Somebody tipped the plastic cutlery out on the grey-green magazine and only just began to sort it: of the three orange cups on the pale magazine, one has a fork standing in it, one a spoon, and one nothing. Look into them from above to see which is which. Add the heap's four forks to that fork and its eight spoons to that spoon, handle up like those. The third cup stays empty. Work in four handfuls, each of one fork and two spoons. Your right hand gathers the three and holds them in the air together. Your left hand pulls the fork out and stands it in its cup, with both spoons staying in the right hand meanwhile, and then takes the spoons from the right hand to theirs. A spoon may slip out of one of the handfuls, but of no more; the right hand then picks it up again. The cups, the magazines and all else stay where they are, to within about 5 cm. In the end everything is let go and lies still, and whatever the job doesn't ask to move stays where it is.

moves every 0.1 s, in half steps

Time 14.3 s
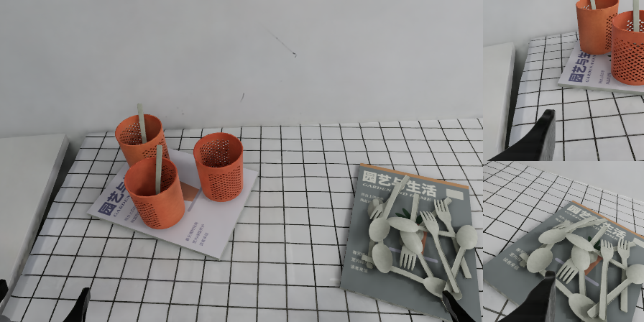C548 R572609297490534593595476519098 L432608296501530595599515494098

R502462504478504507481 L515450511486506495487
R503424510455506513481 L531400522471514490487
R516400529441514519472 L545366547463518490482
R527402546435520518480 L554362563459518488487
R544424565431528516471 L561386584457514490482
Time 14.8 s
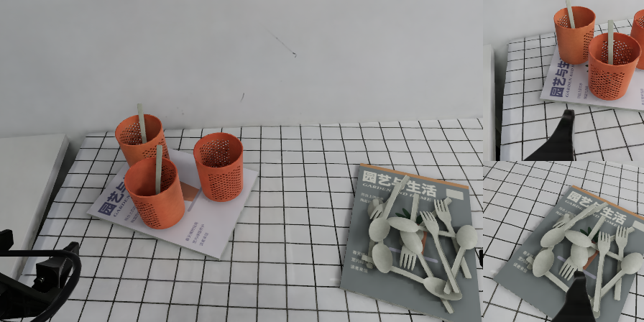C548 R574594300491559580598490518062 L437589302510547588598510483074

R558438577431534512480 L569402594454512491487
R573460590431542508472 L574428606456506497482
R581474597432546506480 L580444615456506501487
R558490565454534503490 L596470616458504504483
R532500528476520501500 L602488614460502506488
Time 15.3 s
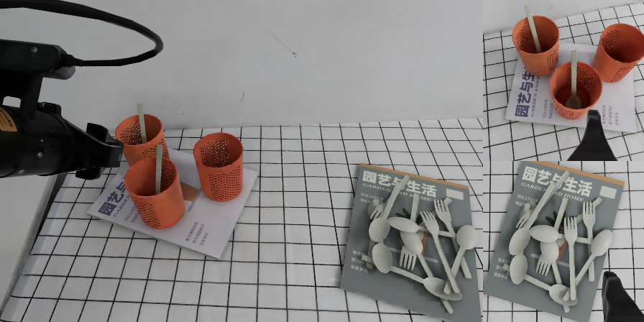C548 R587585319502589545600501493023 L456573328517574565597501474041

R512504503490506499500 L608514606461500508484
R506500498 L613528599465498508489
R504500500 L575524562478498507495
R506502502 L537514526488498503500
R504502502 L508500504
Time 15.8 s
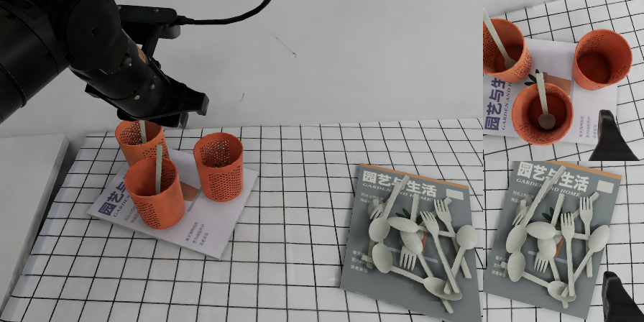C548 R588585319503591542600500492023 L472577343513585550596501473027

L502494500
L502496500
hold
hold
hold
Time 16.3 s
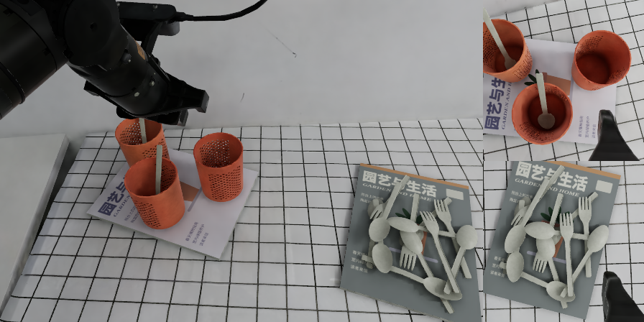C548 R588585319503591542600500492023 L472577343513585550597500474027

hold
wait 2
R510554501494496500500
R518608499488492501500
R523648489484490501500
R521660481486490503500
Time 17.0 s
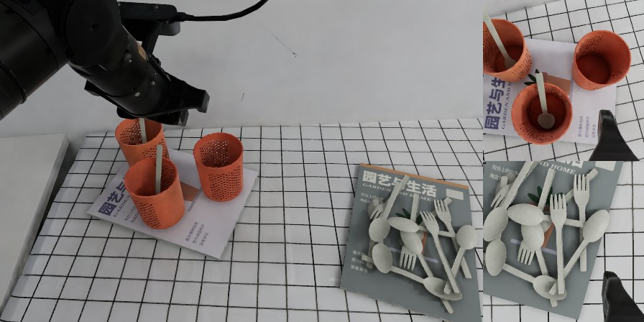C548 R592602317502594534600499495023 L473577343513585550597500474027

R513604489494492502500
R504550498
R498512504
R498504504
R496506500
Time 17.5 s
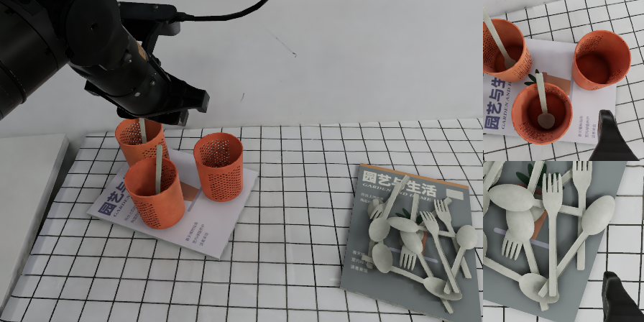C548 R593611316501595532600499498023 L473577343513585550597500474027

R496506500
R498504500
hold
hold
hold
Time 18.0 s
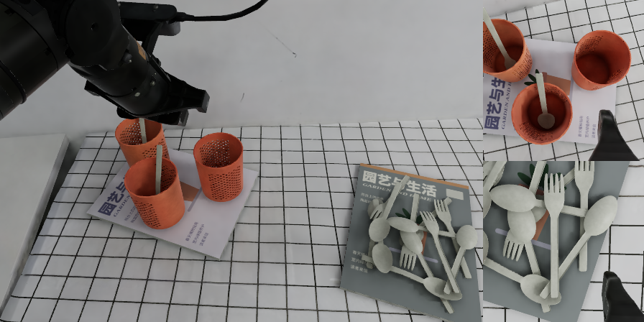C548 R593612316501595533600500498023 L473577343513585550597500474027

R469530512482500501500
R441562523464500502500
R422582532452502501500
R420586533448504499500
R447568521464504498500
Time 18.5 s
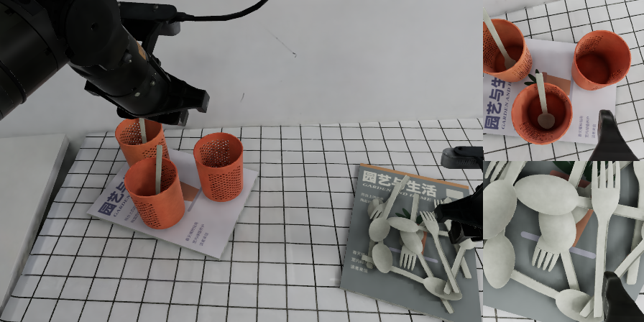C548 R580626322498600508600502497023 L473577343513585550597500474027

R476550507480502497500
R496532500492500498500
R502522500
R502516500
R502514498
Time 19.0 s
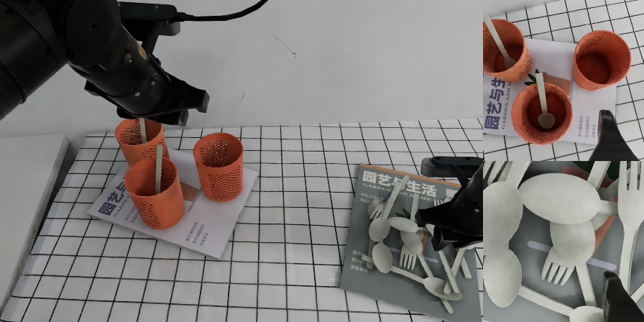C548 R578632322499600503600501497023 L473577343513585550597500474027

R502508496
R502506496
R502504496
R502504496
R502504496
R502502498
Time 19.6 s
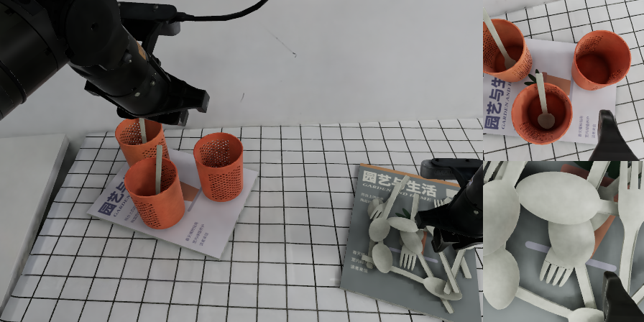C548 R578633322499600502600501497023 L473577343513585550597500474027

R500502498
hold
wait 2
R500506498
R498514498496500500500
R498518498
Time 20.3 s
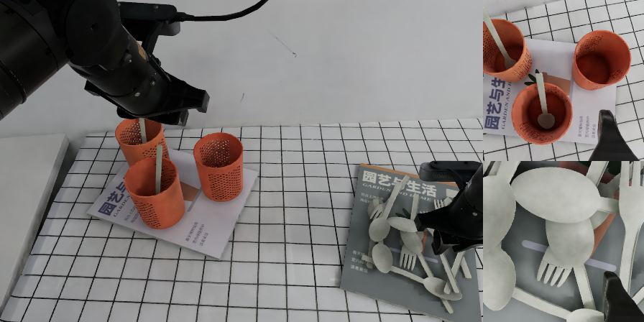C548 R578634322500600501600500497023 L473577343513585550597500474027

R500518500
R500518502
R500522504
R500520504
R500516502
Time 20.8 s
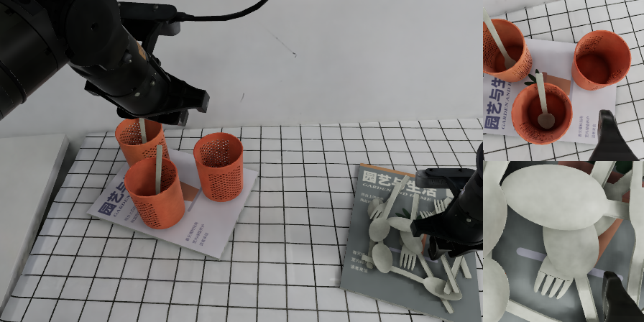C548 R578638321500600500600500497023 L473577343513585550597500474027

R500510502
R500508502
R500506502500500500478
R500502502500500500478
R500500502500500500493
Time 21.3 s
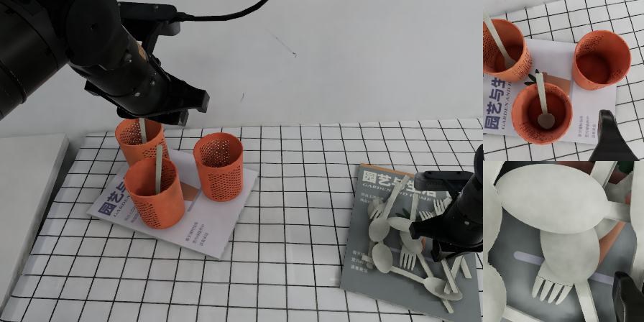C548 R578640321500600500600500497008 L473577343513585550597500474027

R500500502502500500493
R500500502502500500493
R498468504
R498434504
R473434520500458500493
R450446537500416498493
R427468546500382498493
R417482545498370498493
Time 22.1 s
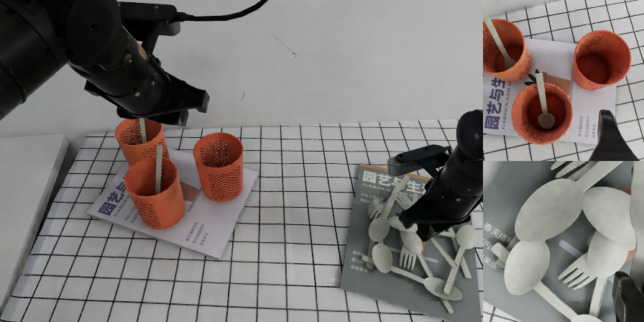C548 R569631328500600501591500541008 L473577343513585550597500474027

R412490539498366498493
R408490537498366498493
R404492531498366498493
R400492524498366498493
R397494516498366498493
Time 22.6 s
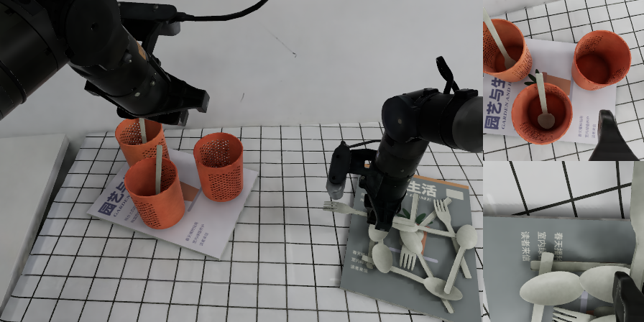C548 R549631335500600500520500598008 L473577343513585550597500474027

R397496512498366498493
R395498506498366498493
R394498500498366498493
R430524496498410498493
R466550496498454500493
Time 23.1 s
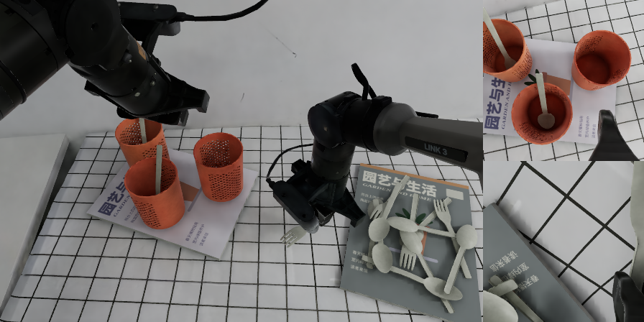C548 R529635336501600498441502580008 L473577343513585550597500474027

R494550500498486500493
R500542504
R502524504
R502514502
R502506502
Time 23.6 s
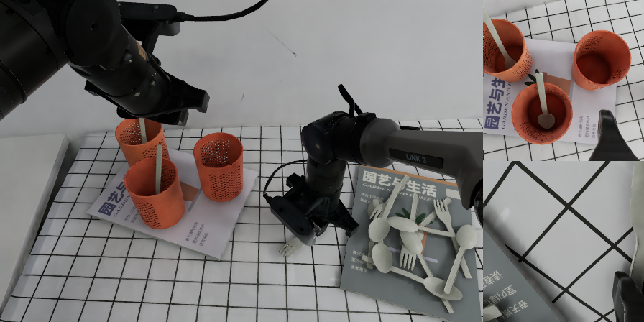C548 R529642336501600498438503578008 L473577343513585550597500474027

R504502500
hold
hold
hold
hold
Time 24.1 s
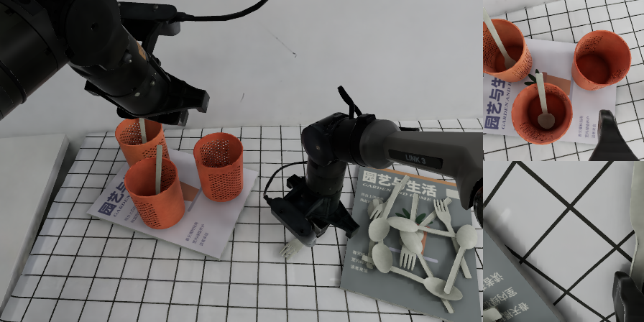C548 R529642335501600497438503578008 L473577343513585550597500474027

hold
hold
R500498502500500500514
R498498502500500500509
R498498500500500500505
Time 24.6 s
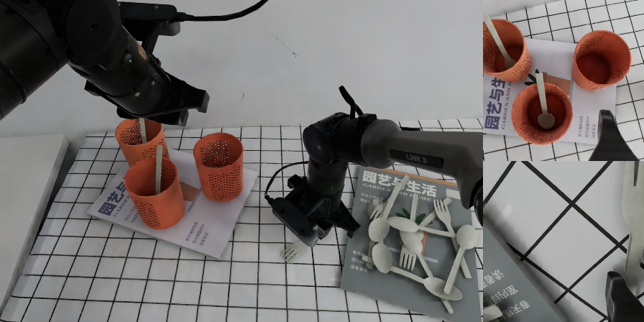C548 R529643335502600497438503578018 L473577343513585550597500474027

hold
hold
hold
R504462502502504500500
R510426503502508500500
R550408501508554500500
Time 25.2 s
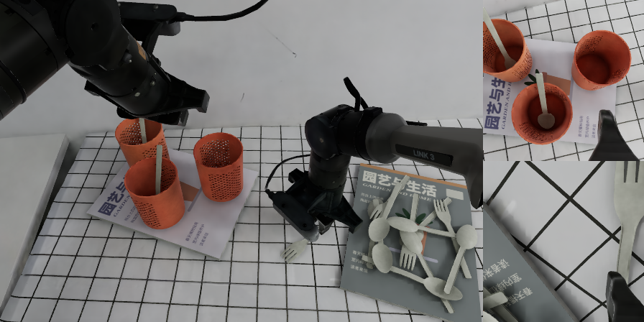C548 R530637336501600499440501580017 L473577343513585550597500474027

R590408499512598501500
R619424489514630501500
R632438477514640501500
R628448465516642503500
R624452461518644507500
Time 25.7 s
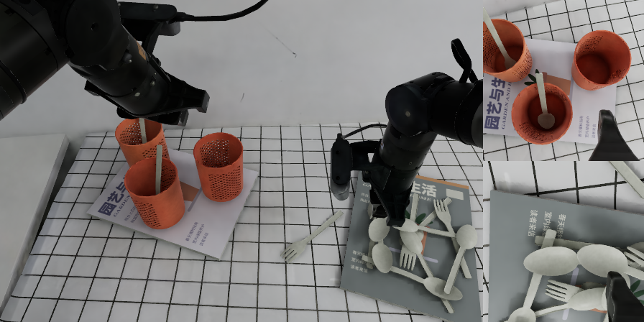C548 R553621332504600508525491596017 L473577343513585550597500474027

R619460457522644509500
R615464450523642511500
R609472442525642513500
R606476438527640514500
R600484432529640516504
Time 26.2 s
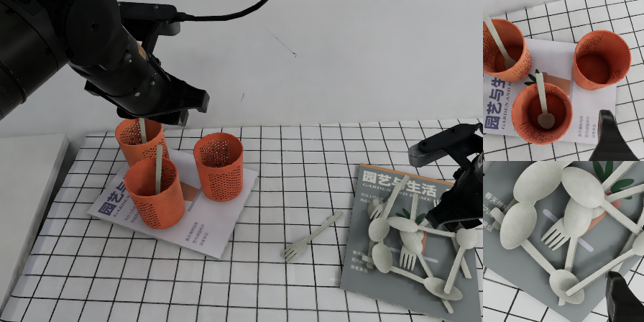C548 R577614321511598518595484527018 L473577343513585550597500474027

R594488427531640518500
R587496421535640520500
R581502418537638520500
R553504447525592513500
R527502476514548507500
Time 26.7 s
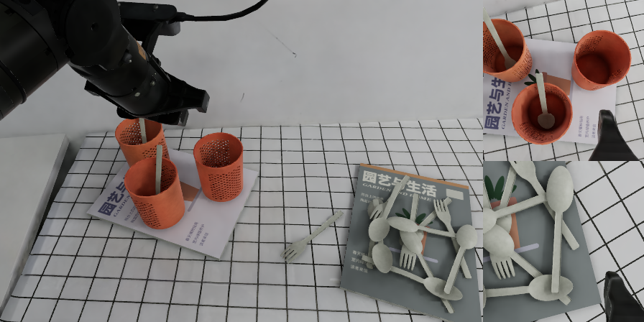C548 R592613306519595525583498444020 L473577343513585550597500474027

R508500496506514500500
R504500500
hold
hold
hold
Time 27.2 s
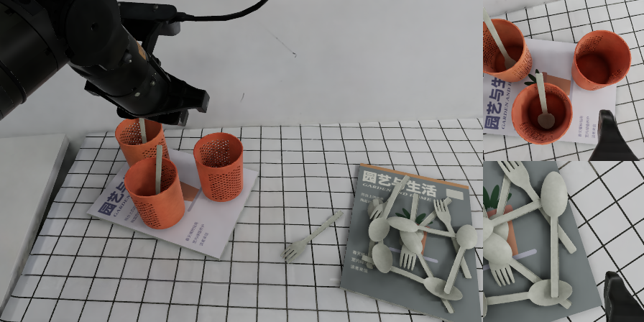C548 R593613306520594526580499439020 L473577343513585550597500474027

hold
hold
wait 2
R475530515483500513500
R448562529469500524500
R427580542460498534500
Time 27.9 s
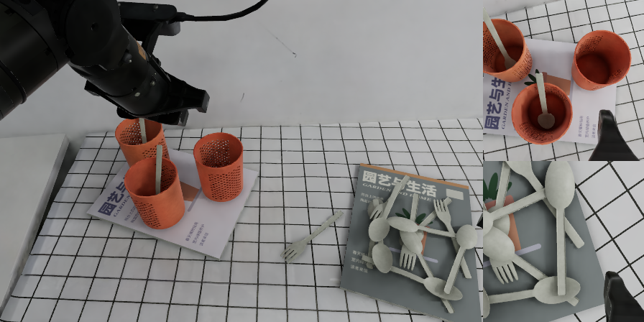C548 R589619307514598515579498439020 L473577343513585550597500474027

R417588547456498540500
R442568537472498528500
R467552520487498515500
R485534509496498506500
R492526506
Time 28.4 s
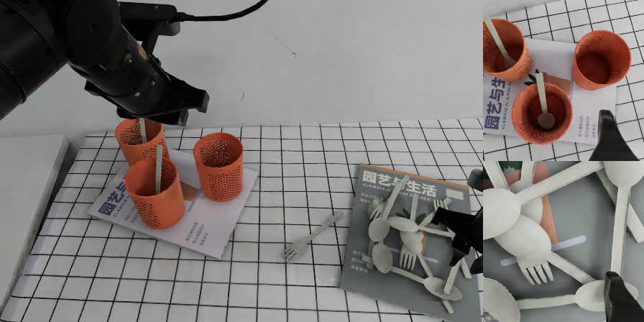C548 R581631313501600501580500440020 L473577343513585550597500474027

R494522500
R494518498
R494512496
R494508496
R494506496
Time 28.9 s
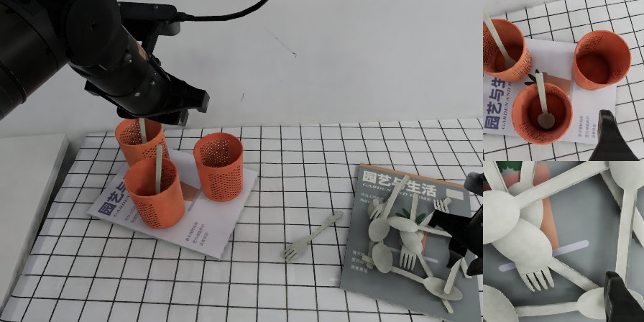C548 R581633313501600500580500440020 L473577343513585550597500474027

R494506496
R494506496
R496504496
R498504498
hold
hold
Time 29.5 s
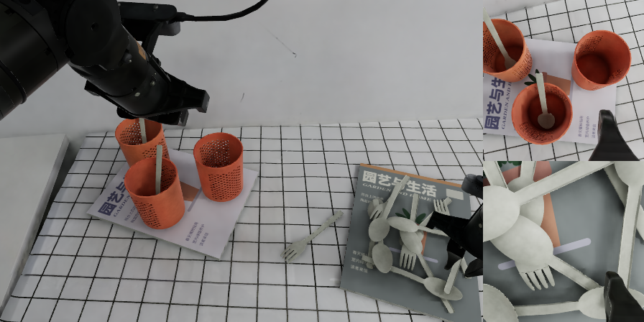C548 R580634313500600499580500440020 L473577343513585550597500474027

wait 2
R498506498
R498514498
R498522498
R500526502
R500526502
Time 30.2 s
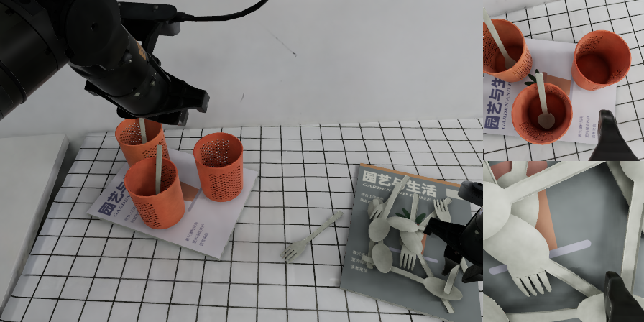C548 R580637312500600498580499440020 L473577343513585550597500474027

R500524504
R500518504
R500514504
R500510504
R500508504
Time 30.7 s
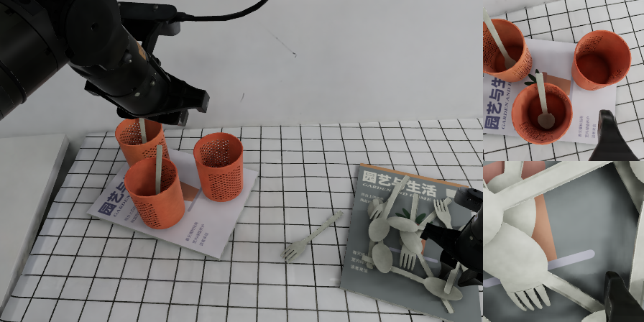C548 R580641312500600498580499440020 L473577343513585550597500474027

R500506502502500500480
R500502502502500500480
R500500502502500500492
R500500502502500500492
R500500502502500500492
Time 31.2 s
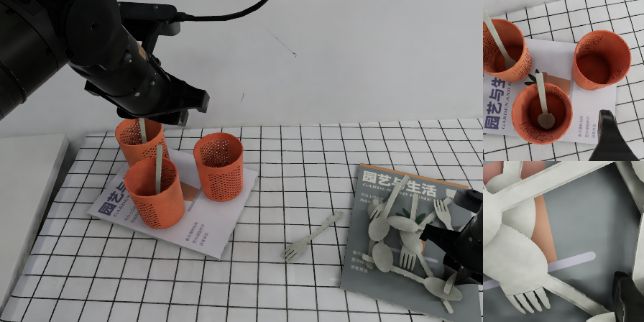C548 R580641312500600499580499440009 L473577343513585550597500474027

R498464502
R498426502
R476428499500460498492
R454446497500420498492
R436472492500386498492
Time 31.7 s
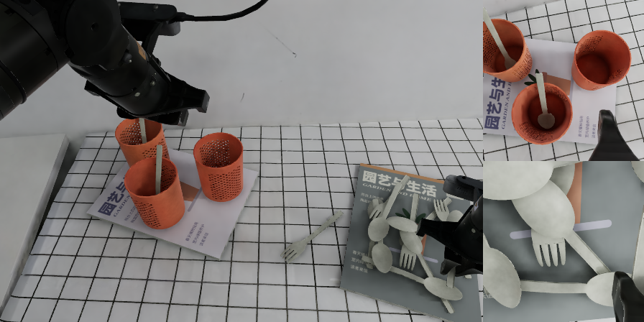C548 R575633312500600499593500463009 L473577343513585550597500474027

R430482490500370498492
R429486486500362498492
R429486484502360498492
R431488482502360500492
R431488478502360500492
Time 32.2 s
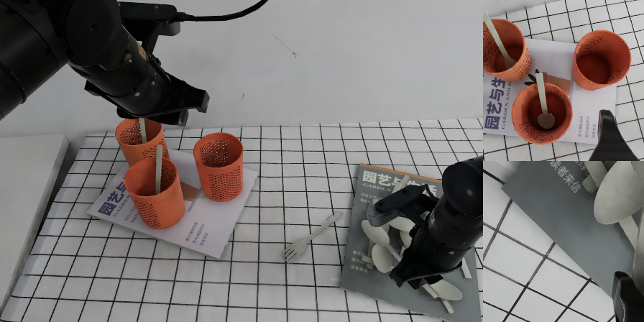C548 R560632307500600499582501557009 L473577343513585550597500474027

R433488474502360500492
R434488470502360500492
R436488466500360500492
R438488464500360500492
R442488461502360500492
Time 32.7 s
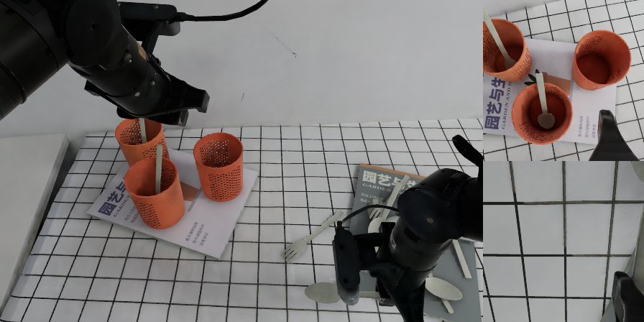C548 R546632300500600498496502600009 L473577343513585550597500474027

R444490459502360500492
R464520472500406498493
R485552489500452498492
R498556500500486498492
R500546504
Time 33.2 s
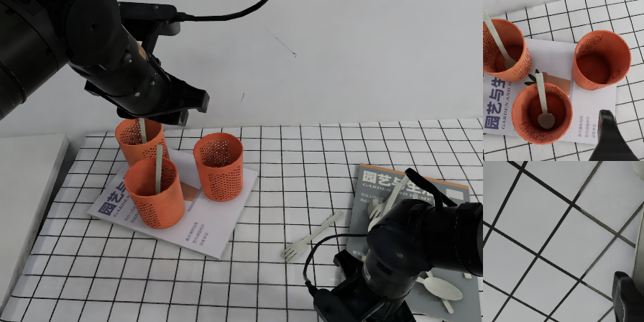C548 R540639295501600497448503586009 L473577343513585550597500474027

R500528504
R502518504
R502510504
R502504504
R504502502
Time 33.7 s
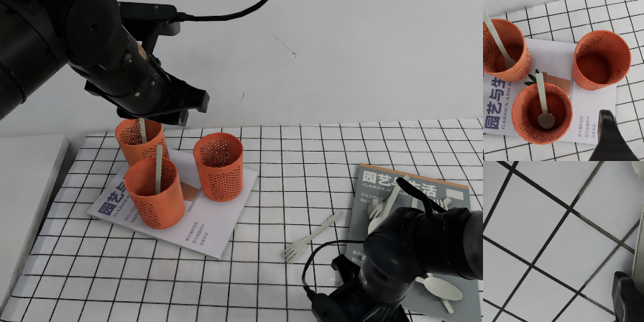C548 R540642295501600498448502585009 L473577343513585550597500474027

R504500502
hold
hold
hold
hold
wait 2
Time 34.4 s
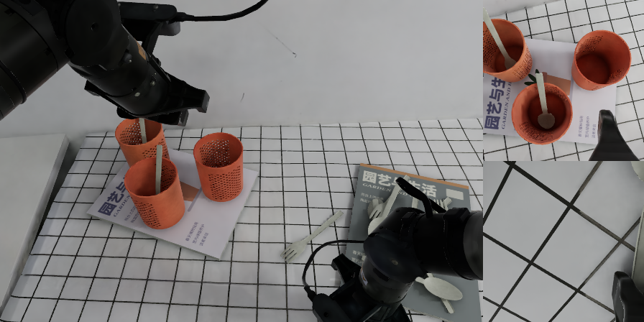C548 R541642295501600498447502585009 L473577343513585550597500474027

R500500500500500500514
R500500500500500500509
R500500500500500500505
hold
hold
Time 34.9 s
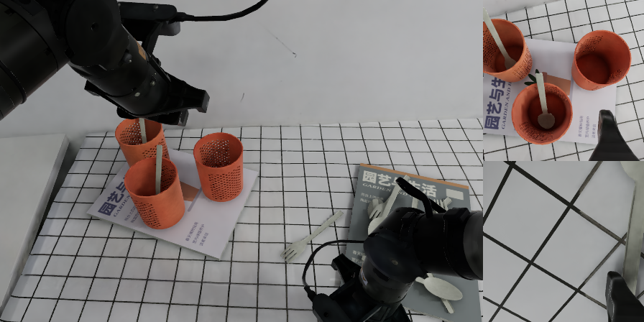C548 R541642295501600498447502585018 L473577343513585550597500474027

hold
R502468502
R506436504500502500500
R513432515504548498500
R521442523508592494500
R530458530512626493500
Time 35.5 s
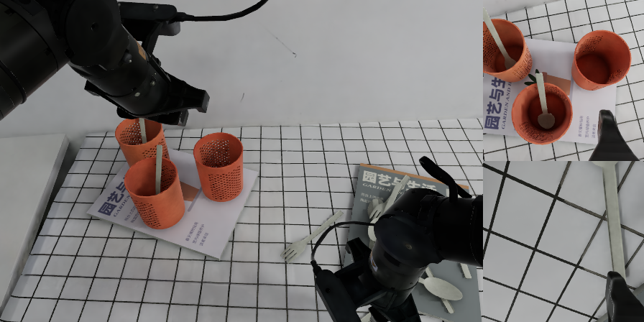C548 R543634297503600500473501596018 L473577343513585550597500474027

R536466534514638493500
R538466536516640495500
R540466536520640495500
R540466536522640497500
R542466536524640497500
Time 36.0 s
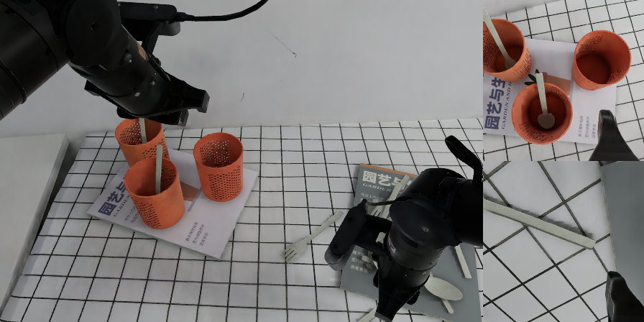C548 R551629303512599505563489577018 L473577343513585550597500474027

R544464535528638500500
R546464533530638500500
R546462533532638502500
R548462533534638502500
R550460531538638504500
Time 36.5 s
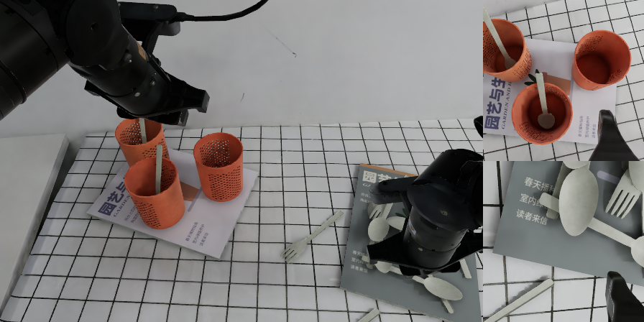C548 R560624309521597509597480489018 L473577343513585550597500474027

R552460529540636504500
R553458527542636504504
R553458525544636505500
R555456523548636507500
R557456519550634507500
